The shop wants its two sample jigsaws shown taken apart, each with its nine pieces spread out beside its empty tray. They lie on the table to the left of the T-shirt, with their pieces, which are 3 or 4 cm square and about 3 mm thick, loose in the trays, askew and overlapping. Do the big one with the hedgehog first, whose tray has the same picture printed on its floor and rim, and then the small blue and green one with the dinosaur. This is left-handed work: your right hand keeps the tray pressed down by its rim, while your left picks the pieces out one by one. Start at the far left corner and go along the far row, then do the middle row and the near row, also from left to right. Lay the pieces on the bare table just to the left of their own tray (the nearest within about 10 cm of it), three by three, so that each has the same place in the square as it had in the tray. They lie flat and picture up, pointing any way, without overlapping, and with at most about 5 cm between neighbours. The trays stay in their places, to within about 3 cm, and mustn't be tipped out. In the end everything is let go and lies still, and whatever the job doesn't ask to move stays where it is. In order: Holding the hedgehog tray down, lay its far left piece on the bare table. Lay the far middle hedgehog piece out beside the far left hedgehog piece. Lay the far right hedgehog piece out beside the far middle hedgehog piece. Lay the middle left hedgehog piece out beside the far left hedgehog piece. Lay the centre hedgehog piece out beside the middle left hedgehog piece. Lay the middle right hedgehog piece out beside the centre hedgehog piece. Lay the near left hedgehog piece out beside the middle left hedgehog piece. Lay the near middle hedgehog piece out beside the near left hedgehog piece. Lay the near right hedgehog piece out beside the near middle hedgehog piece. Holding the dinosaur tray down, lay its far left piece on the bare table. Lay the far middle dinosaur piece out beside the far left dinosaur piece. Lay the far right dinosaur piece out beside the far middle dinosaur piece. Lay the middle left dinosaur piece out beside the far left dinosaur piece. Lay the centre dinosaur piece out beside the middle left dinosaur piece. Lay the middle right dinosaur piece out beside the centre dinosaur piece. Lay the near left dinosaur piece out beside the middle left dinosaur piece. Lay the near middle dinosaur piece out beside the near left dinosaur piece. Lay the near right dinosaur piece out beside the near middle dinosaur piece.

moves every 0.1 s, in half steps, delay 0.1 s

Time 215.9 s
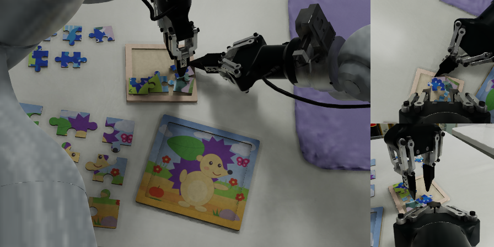C558 R525715403424557531538500592000e643646316 L519711398514599493532489406036e475601327

R504504500
R504504500
R504504500 L500508500
R502504500 L500516500
R504504500 L500518498
R504504500 L500518496
R504504500 L500512498
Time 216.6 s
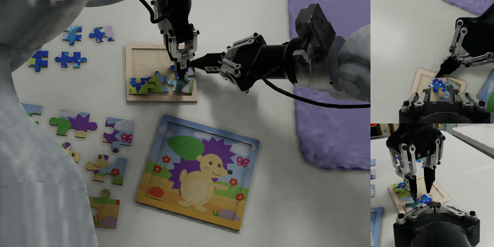C558 R525715403424557531538500592000e643646316 L519713398514599493532489406036e476601327

R502504500 L500510498e510494503
R502504500 L500506498500500500494e512490503
R504504500 L496504500500500502494
R504504500 L496502498500500500488
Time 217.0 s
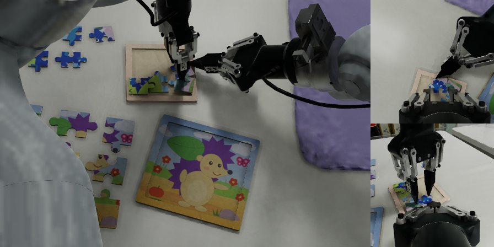C558 R525715403424557531538500592000e643646316 L519714398514599493532489406033e477601327

R504504500 L498500498500500500488
R504504500 L500500498500500500488
R502504500 L500500500500500500488
R502504500 L500494500500500500494
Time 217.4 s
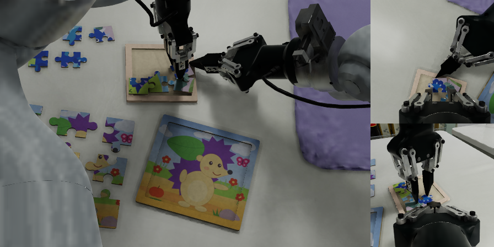C558 R525715403424557531538500592000e643646316 L519715398514599493532489406029e477600327

R504504500 L500490500500500500494e510482501
R504504500 L500480500500500500494e510474501
R502504500 L498474502500502502504
R504504500 L500482500
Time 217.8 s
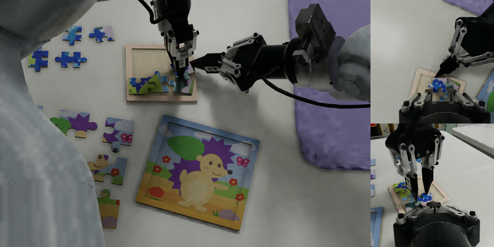C558 R525715403424557531538500592000e643646316 L519712398514599493532489406029e478598327

R504504500 L500494502
R502504500
R502504500
R504504500
R504504500
R504504500
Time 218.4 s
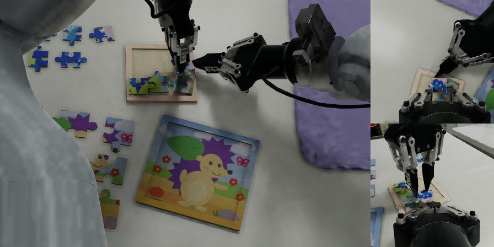C558 R525715403424557531538500592000e643646316 L519711398513599493532489406029e478596327

R504504500
R502504500
R502504500 L474494503502506500500
R504504500 L450486505506512500500
R504504500 L425488510508514500500
R504504500 L425494510508518500500
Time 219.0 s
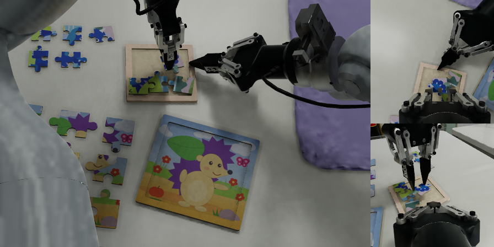C558 R525715403424557531538500592000e643646316 L513709399513599495526491404029e475595326

R504504500 L432500506506516502500
R502504500 L436504507506516502500
R502504500 L442506507504514500500
R504504500 L446508503504512500500
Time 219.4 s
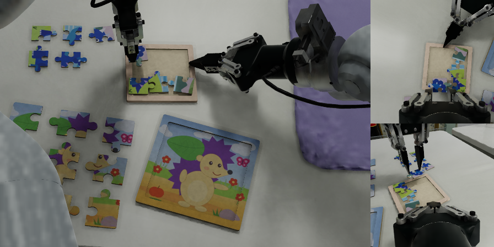C558 R525715403424557531538500592000e643646316 L500709401512599498514496401029e468593324

R504504500 L460508504504508502500e472512490
R504504500 L470512500502506502500e478516495
R504504500 L486514501
R502504500 L486514501502504498500
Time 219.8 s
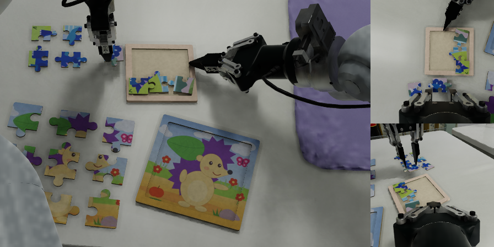C558 R525715403424557531538500592000e643646316 L492711402511599499508498400029e464595322

R504504500 L486512503
R504504500 L488510499
R502504500 L492514500
R502504500 L492516500
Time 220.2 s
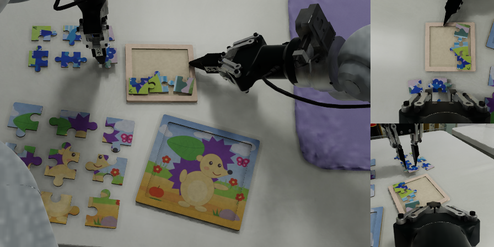C558 R525715403424557531538500592000e643646316 L490713402512599500506499400029e463597322

R504504500 L492518500
R504504500 L496512500
R504504500 L496506500500500500514
R504504500 L498502500500502500509
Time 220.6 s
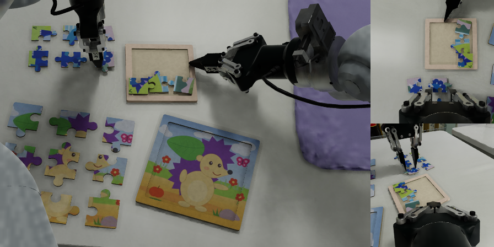C558 R525715403424557531538500592000e643646316 L489715402512599500506499400030e463598322

R504504500 L498502500500500502505
R502504500
R502504500
R504504500
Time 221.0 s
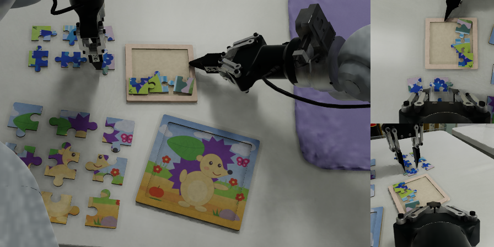C558 R525715403424557531538500592000e643646316 L489715403511599500506499400037e463598322

R504504500
R504504500
R504504500
R504504500
R502504500 L502488498
R502504500 L504476498
R504504500 L521462489500504502500
R504504500 L535458480498506506500
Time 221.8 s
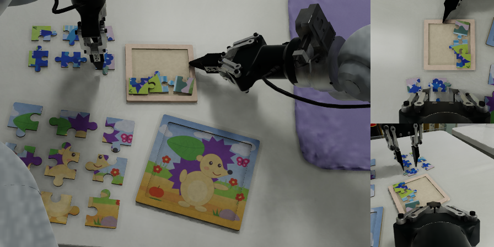C558 R525715403424557531538500592000e643646316 L489713402510599500506499400037e463596322

R502504500 L554472471496510508500
R504504500 L554488469496510508500
R504504500 L546498470496506508500
R502504500 L533498478498504506500e510498503
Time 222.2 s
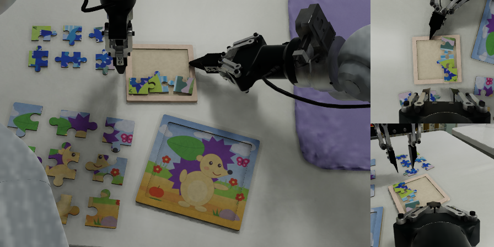C558 R525715403424557531538500592000e643646316 L498709396505600496501496400037e466591323

R504504500 L525496487500504504500e502502502
R504504500 L525502487498504502500
R504504500 L521506489
R502504500 L521506489
